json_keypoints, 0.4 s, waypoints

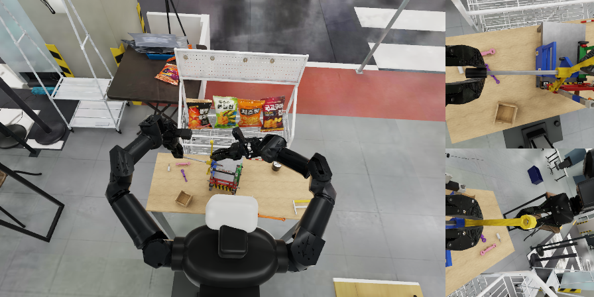R 518 79 265, 4 87 -48, 93 -20 -30, 10. L 541 252 221, -10 -24 -96, -98 21 5, 18. Camera -125 42 1408, 52 -1 -85, 2 -100 3
{"right": {"points": [513.8, -25.6, 323.3, 504.2, 82.3, 269.7, 532.1, 76.2, 260.7]}, "left": {"points": [552.4, 280.8, 337.3, 522.2, 255.5, 222.4, 559.2, 247.6, 220.6]}}

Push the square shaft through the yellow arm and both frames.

{"right": {"points": [513.2, -26.1, 322.1, 508.2, 81.4, 268.1, 526.9, 77.4, 262.1]}, "left": {"points": [548.9, 268.5, 338.5, 529.0, 240.8, 223.0, 548.6, 236.8, 222.4]}}
